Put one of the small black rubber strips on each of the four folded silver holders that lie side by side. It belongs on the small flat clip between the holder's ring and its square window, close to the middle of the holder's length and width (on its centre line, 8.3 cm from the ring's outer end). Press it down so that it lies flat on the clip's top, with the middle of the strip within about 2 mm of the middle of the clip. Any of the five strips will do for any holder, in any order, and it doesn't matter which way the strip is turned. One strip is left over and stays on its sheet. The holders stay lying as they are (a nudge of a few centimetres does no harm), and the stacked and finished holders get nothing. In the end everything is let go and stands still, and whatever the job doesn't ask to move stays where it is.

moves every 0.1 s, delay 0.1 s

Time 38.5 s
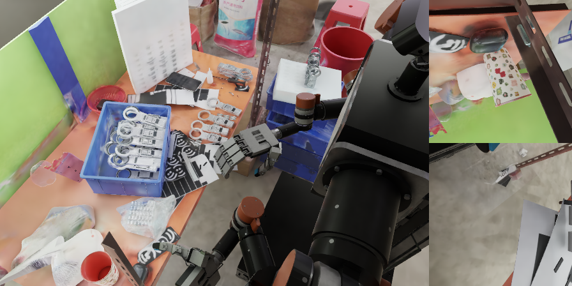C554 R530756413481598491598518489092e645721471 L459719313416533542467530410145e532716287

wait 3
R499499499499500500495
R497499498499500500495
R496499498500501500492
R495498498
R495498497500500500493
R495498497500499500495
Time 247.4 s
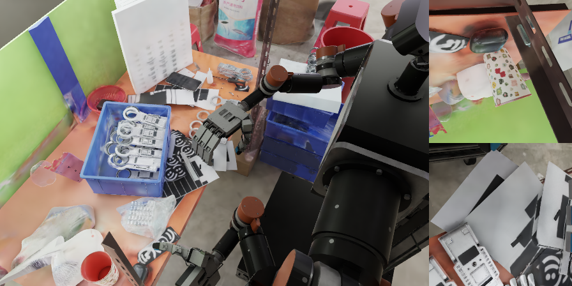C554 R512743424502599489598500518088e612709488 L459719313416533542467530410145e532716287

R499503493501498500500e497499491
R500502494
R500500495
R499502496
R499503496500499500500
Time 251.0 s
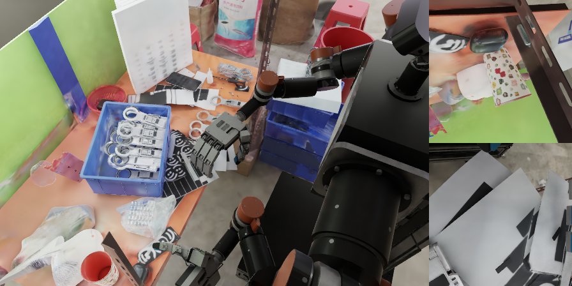C554 R511748417502600491597500524089e607707483 L459719313416533542467530410145e532716287

R501502499500500501500
R500503500
R500503500
R500502500
R500502500
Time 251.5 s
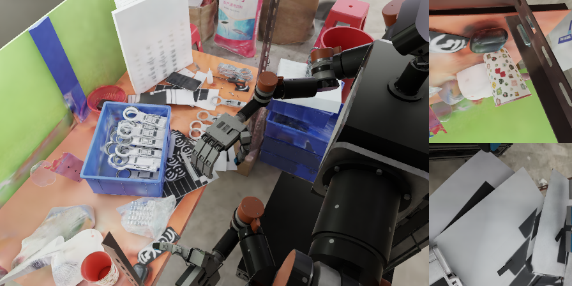C554 R511750417502600491597501524089e607707483 L459719313416533542467530410145e532716287

hold
R500502500
R500502500
R500502499
hold
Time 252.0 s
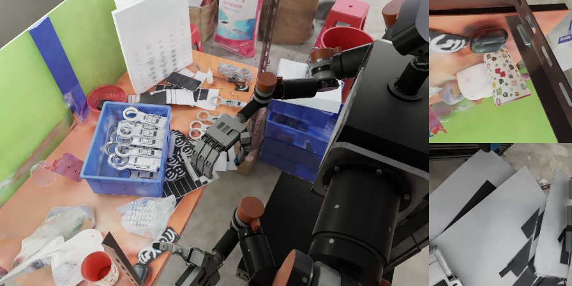C554 R511751417501600491597501524089e607707482 L459719313416533542467530410145e532716287

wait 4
R500500501
R500500502
R500500503
R500500503
R499500502
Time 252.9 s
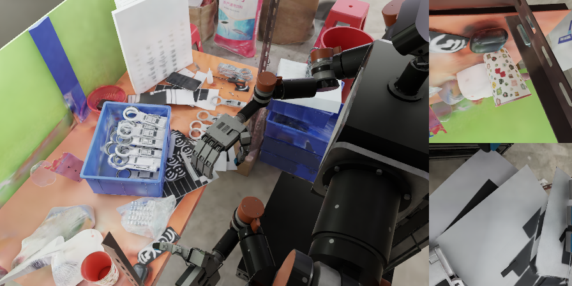C554 R511751418502600491597500524089e607707482 L459719313416533542467530410145e532716287

R498500501
R498500501
R498500501
R498500501
R498500501
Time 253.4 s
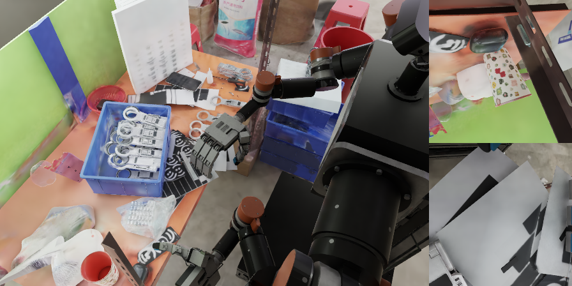C554 R510751418502600491597501524089e606706482 L459719313416533542467530410145e532716287

hold
hold
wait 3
R499499500501500501500
hold
R499501500
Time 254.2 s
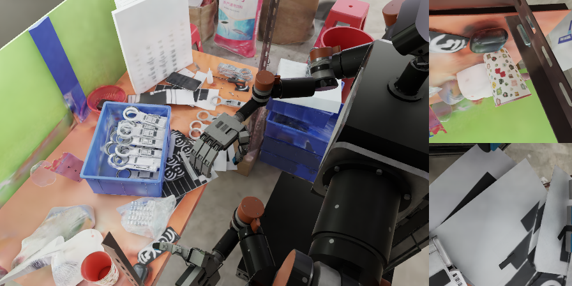C554 R509750418501600492597501524089e606706482 L459719313416533542467530410145e532716287

R499501501
hold
R498499500
R497499501
R498499501
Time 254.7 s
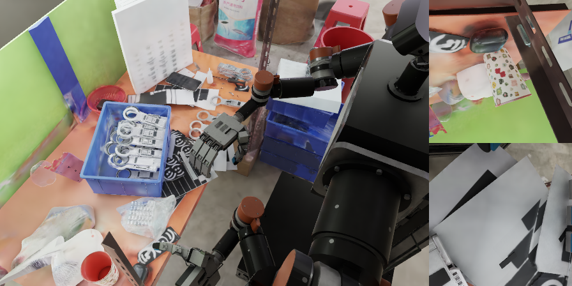C554 R509751419501600492597501524089e606706482 L459719313416533542467530410145e532716287

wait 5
R500500500
R501500499
R502500500
R502501502
R502500502
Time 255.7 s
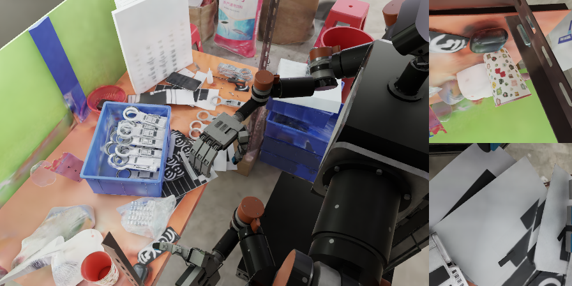C554 R509751419501600492597501524089e606706483 L459719313416533542467530410145e532716287

hold
R500500501
hold
R498500500
R498500500
